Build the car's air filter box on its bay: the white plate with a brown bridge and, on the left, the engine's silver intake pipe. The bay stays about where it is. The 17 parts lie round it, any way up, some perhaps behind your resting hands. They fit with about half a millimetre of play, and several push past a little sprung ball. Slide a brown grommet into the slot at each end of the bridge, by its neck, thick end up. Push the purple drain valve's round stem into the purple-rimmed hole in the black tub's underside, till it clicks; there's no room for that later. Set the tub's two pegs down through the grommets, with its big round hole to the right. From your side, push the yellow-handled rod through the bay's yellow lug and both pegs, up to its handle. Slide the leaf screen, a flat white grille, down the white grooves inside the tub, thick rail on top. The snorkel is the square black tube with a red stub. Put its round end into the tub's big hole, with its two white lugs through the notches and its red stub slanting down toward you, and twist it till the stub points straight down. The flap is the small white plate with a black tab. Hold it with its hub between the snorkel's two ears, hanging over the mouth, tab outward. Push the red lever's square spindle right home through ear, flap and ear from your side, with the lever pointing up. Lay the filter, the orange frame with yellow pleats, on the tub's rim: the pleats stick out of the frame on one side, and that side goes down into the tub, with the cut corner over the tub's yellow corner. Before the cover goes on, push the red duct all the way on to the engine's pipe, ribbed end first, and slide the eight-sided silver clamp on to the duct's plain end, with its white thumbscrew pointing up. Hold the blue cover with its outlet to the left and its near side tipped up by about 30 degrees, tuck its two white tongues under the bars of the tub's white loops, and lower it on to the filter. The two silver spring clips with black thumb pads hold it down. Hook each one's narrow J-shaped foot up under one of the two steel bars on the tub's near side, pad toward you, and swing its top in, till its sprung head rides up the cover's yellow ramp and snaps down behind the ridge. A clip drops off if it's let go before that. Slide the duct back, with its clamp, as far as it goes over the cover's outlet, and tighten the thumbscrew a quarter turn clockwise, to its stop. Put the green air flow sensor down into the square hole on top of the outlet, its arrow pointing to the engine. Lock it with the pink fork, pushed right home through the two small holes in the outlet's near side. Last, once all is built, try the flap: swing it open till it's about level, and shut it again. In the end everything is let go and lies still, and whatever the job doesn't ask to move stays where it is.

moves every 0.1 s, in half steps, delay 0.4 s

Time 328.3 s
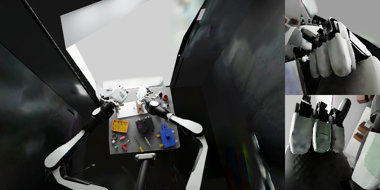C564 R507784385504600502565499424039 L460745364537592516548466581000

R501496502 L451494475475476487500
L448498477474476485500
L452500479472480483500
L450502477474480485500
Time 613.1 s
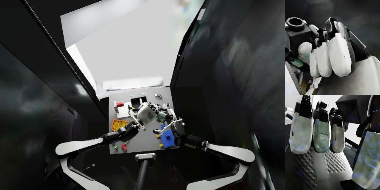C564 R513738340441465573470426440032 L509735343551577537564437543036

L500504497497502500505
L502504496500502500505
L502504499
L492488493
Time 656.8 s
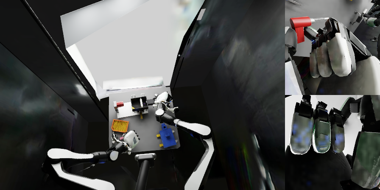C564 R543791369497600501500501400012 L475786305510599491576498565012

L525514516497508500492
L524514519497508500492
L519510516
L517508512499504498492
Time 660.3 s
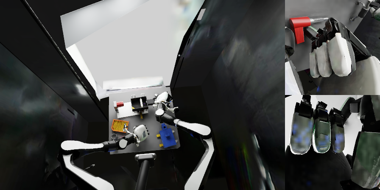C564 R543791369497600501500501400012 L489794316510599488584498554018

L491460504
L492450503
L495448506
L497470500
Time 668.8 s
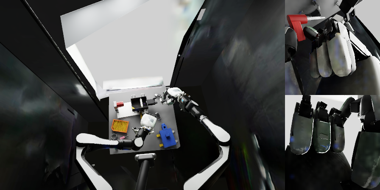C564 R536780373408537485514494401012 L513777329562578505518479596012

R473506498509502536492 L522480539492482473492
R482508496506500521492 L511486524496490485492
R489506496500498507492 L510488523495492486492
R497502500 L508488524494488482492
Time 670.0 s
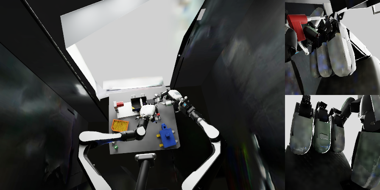C564 R529780373401506487513504401012 L522769343587547514487494599012

hold
hold
hold
hold
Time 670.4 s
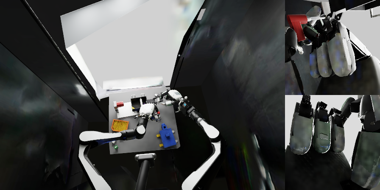C564 R529780373401506487513504401012 L522768345589542517482497598012

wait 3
R493502498502502503492
R485504494506502505492
R480500493505500506492
R478500494
R485500496
R488502497
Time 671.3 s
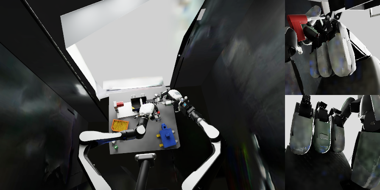C564 R529779374401505489511507401012 L522768346589542518482497598012

R488502497
R485502496
R482502496
R490502497
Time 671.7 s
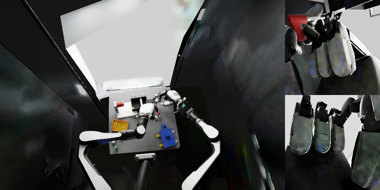C564 R526780373401504488512508401012 L522768346589542518482497598012

R497502500
hold
hold
hold
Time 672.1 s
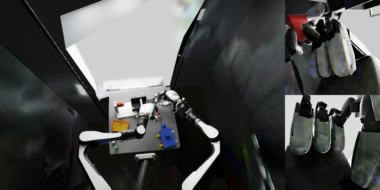C564 R524780372401504488512508401012 L522768346589542518482497598012

hold
R499502498 L493500508500502503492
R499502498500498500492 L486498515501504504492
L490500513
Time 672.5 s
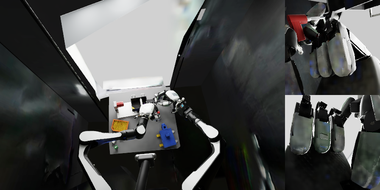C564 R524780372401503488512508401012 L522768346589542518482497598012

R497500500 L493498510501502502492
R496496501501498502492 L493500510501504504492
R497498500 L502500509500506503492
R498500501502498499492 L508498507
R500502500 L506500505
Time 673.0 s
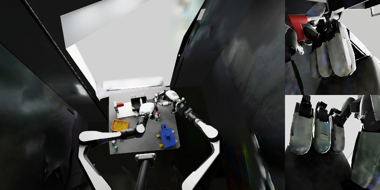C564 R524780372401503488512507401012 L522768347589543516485496599012

L503500508
L502500509
L502500509
L499500506
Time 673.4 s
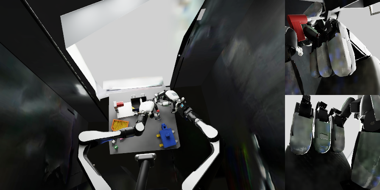C564 R524780372401503487514508401012 L521768349588545515486495599012

L498502501
hold
hold
hold
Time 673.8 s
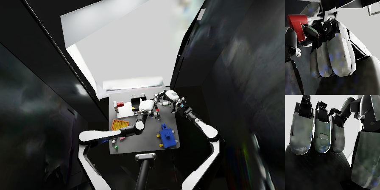C564 R524780372401503487514508401012 L521768351588545515486495599012

hold
L495500504
L490500510502500499492
L496498511
L504496509500500497492
L506496505
L503498508
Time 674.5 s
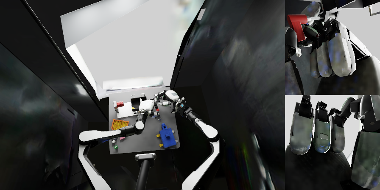C564 R524780372401503487514508401012 L521768351589544513487496599012

L500498510501502502492
L498498514
L498500514
L500500510
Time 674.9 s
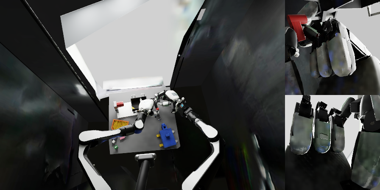C564 R524780372401503487514508401012 L521768353589543514487496599012

L498500504
hold
hold
hold
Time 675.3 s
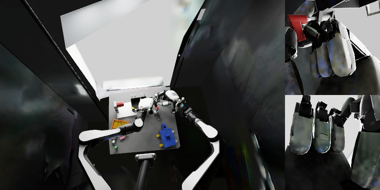C564 R524780372401503487514508401012 L520768355589544513487495599012

hold
L502498506499500498492
L502496513500498497492
L500496513
L501498512
L500498513500498497492
L498498514
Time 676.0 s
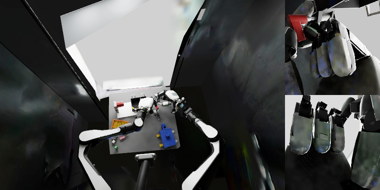C564 R524780372401503487514508401012 L520768355589543513488495599012

L497500512
L498500511
L498498511
L497498510501500502492
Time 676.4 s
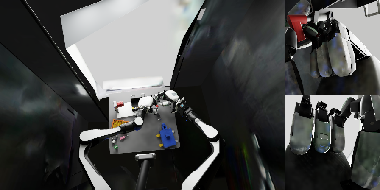C564 R524780372401503487514508401012 L520768358590542515486496599012

L496500505
hold
hold
hold
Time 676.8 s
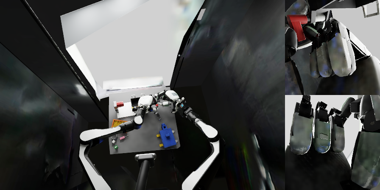C564 R524780372401503487514508401012 L520768359590542514486496599012

hold
R502500499500500500527 L498500501500500500522
R500500500500500500527 L498500501500500500522
R500500500500500500520 L498500501500500500515
R500500500500500500513 L500500500500500500510
R500500500500500500508 L500500500500500500507
R500500500500500500506 L502500499500500500506
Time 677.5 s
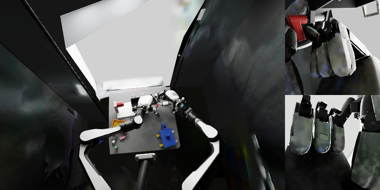C564 R524780372401503487514508401020 L520768359590542514486496599018

R500500500500500500505 L500500500500500500505
R500500500500500500505 L500500500500500500505
R500500500500500500505
R514494502500500500505 L486494498
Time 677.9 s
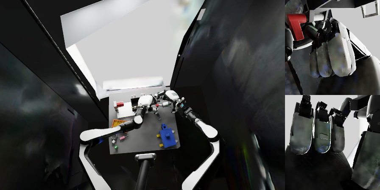C564 R524780372401503487514508401028 L520768359590542514486496599023

R527490502500500500505 L475488497
R532488506 L472484496
R529490508 L479488498
R522492506 L485492496
R518492504 L488494494
R517494502 L488492494
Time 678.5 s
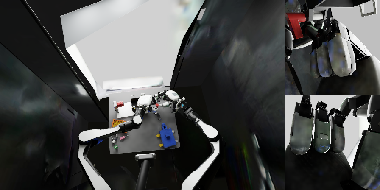C564 R526779372401502486514507401029 L517766359590542514487495599024

R517494502 L485492496
R521492504 L485492496
R518492504 L488494494
R508496501 L495498496
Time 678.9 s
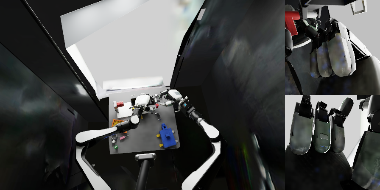C564 R529777373401502486514508401029 L515765359590542514486495599024

R500498500
hold
hold
hold
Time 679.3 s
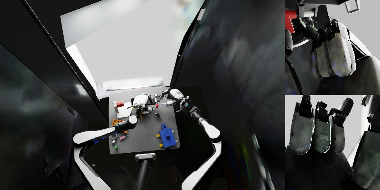C564 R531776373401503486514508401029 L512764359589542515486495599024

hold
R504492499496494498540 L474488495503500500500
R508486497492488496540 L447474493505498504500
R499490496492488493540 L426478485507500510540
R492496496492490493540 L417486480507502512540
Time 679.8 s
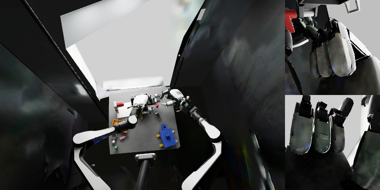C564 R531776373401503486514508401029 L512764359590542514486495599024

R485500494492490496530 L428494477507504512540
R477504492492490496520 L431500472505504514540
R472504493490490497512 L429504469505504516537
R472504493492490499508 L437504470504504515527
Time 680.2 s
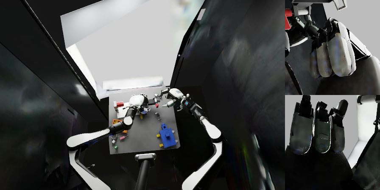C564 R530774371402504478522501402071 L502760356588545515488491599046

R486504498496494498506 L434508469502504516517
R496504501499498498505 L432514466502504519510
R500502500 L439514469500504517507
L439518469499504518505
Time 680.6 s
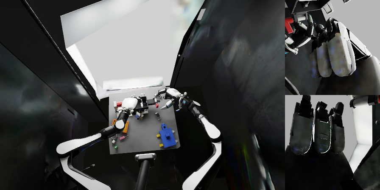C564 R527775370404503472528495404086 L491760351584552514492487599080

L438522464497504520500
L443524468496504518500
L443528468496506521500
L442534466495508524500
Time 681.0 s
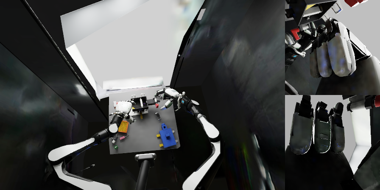C564 R525775369405503470530493405088 L479763345577563511498485599090

L451530469496506521500
L452536473496506521500
L455540477493508520500
L459540479492508519500
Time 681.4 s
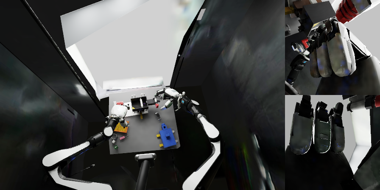C564 R525775369405503470530493405088 L468769338568573506504488599090

L472536483492506513500
L480532490494504509500
L487530492493504508500
L491526494495504506500
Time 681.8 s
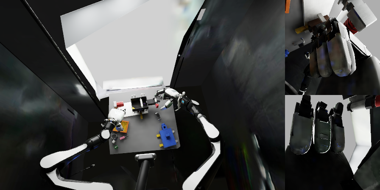C564 R525775369405503470530493405088 L461775334559581500511492599090

L496520495496502505500
L498518494
L499516496497502502500
L495518496
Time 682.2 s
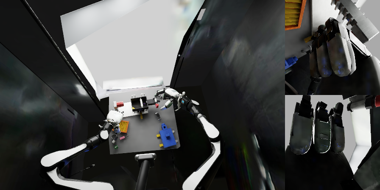C564 R525775369405503470530493405088 L456781332553585496513497599090

L496516498497502502500
L498510497
L502502499
hold
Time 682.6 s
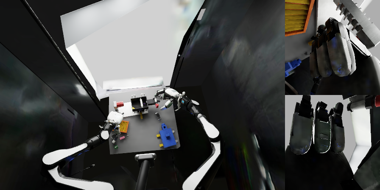C564 R525775369405503470530493405088 L456784331551586493515499599090

hold
hold
hold
R489500498
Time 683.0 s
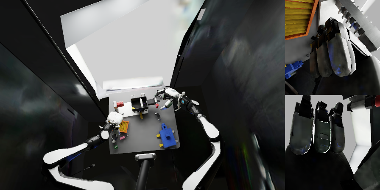C564 R525775369405503470530493405088 L455785330550586492515500599090

R478500497
R472498493503500500500
R478496494
R481496494
R485498496
R488498497
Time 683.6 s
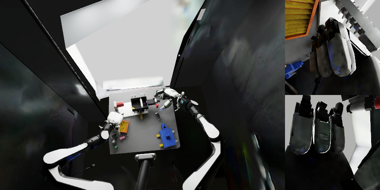C564 R523776369405505470529494405088 L455785330550586492515500599090

R484500495
R486500495
R493500498
hold
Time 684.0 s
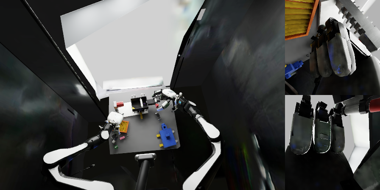C564 R520776368405505470529494405088 L455785330550586492516501599090

R500500500498500501460
R500500500500500500460
R498500501500500500460
R500500500500500500460
